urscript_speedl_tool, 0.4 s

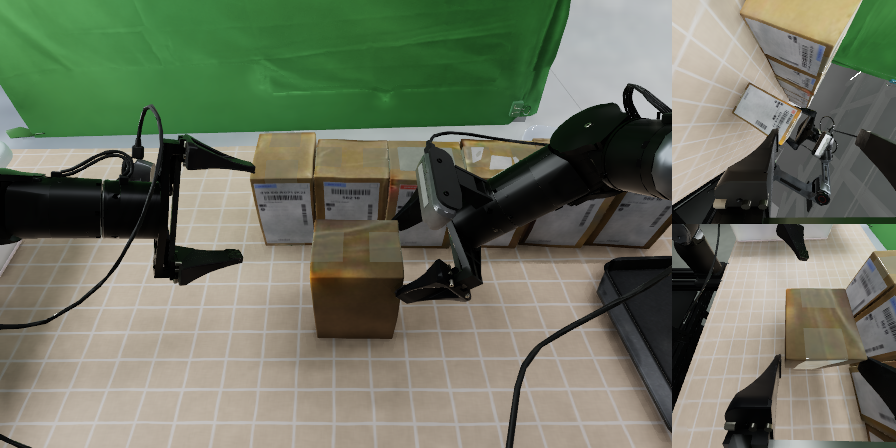R 73 392 300, -71 70 2, 3 1 100, 99. L -118 334 317, 87 38 30, 21 -86 47, 99. Camera 519, -2 75 67, 100 2 0

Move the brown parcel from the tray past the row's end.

speedl(in_tool([0.051, 0.065, -0.116, -0.30, 0.00, 0.03]), a=5) # right
rq_move(66) # right
speedl(in_tool([-0.016, 0.009, 0.029, 0.08, -0.18, 1.45]), a=5) # left
rq_move(0) # left
